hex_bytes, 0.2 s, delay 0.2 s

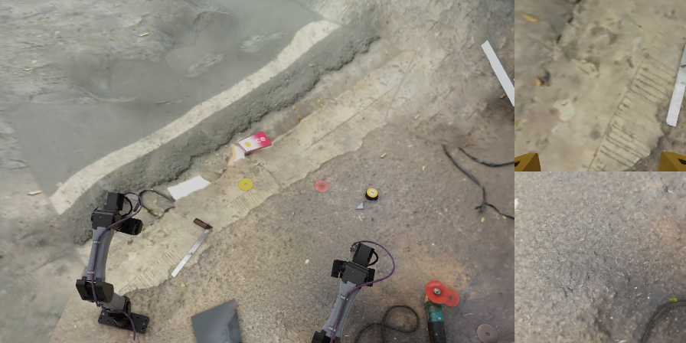R 347 1696 775, 12 89 43, 97 -1 -24, 93. L -494 1711 982, 16 90 41, 95 -3 -31, 53. Camera 1995, 0 81 59, 100 0 0

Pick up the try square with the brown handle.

8008008008008008000008478E29147D8810840721
